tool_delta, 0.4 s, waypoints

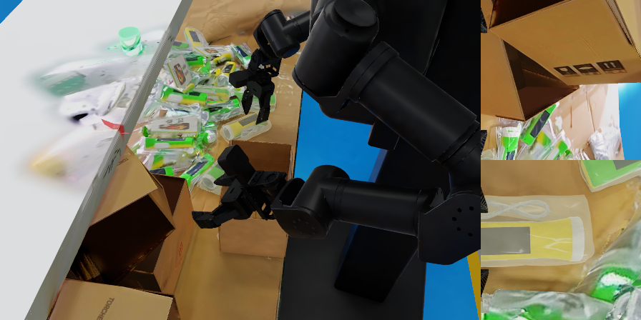R 41 1048 1083, -17 98 -11, -56 -1 83, 61. L -97 826 584, -72 58 39, 47 0 88, 95. Camera 1082, 0 76 65, 100 0 0

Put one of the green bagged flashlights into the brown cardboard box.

R500501513500500499499 L500500500500500500500
